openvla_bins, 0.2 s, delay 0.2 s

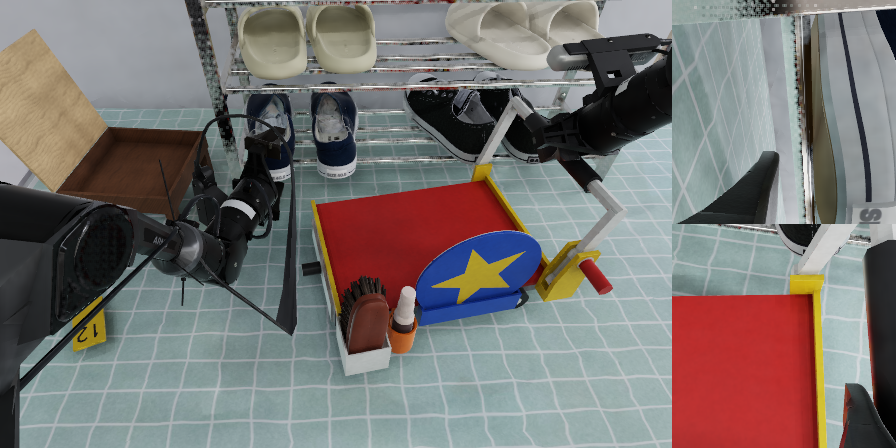R 284 -95 548, -10 16 98, 98 -15 13, 26. L -97 -101 692, 28 -66 70, 10 -70 -71, 99. Camera 538, -1 -69 -72

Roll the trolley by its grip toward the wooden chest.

128 128 128 128 128 128 66 126 140 106 124 129 135 255
